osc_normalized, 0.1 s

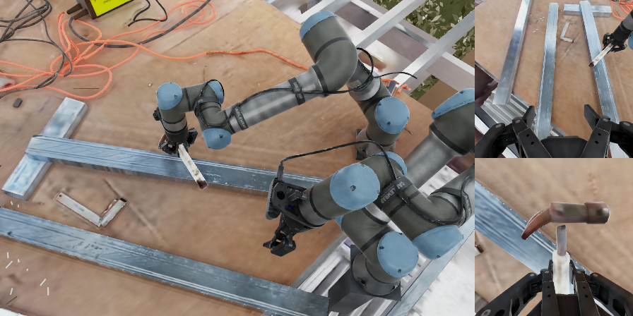R 713 -31 124, 0 0 -100, -75 -66 0, 29. L 374 311 420, 46 -1 -89, -2 -100 0, 88. Camera 393 636 1287, 9 -50 -86, -99 -17 0

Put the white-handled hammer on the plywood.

[-0.107, 0.465, -0.032, -0.001, 0.001, 0.210, 0.99, 0.000, 0.000, 0.000, 0.000, 0.000, 0.000, -1.00]
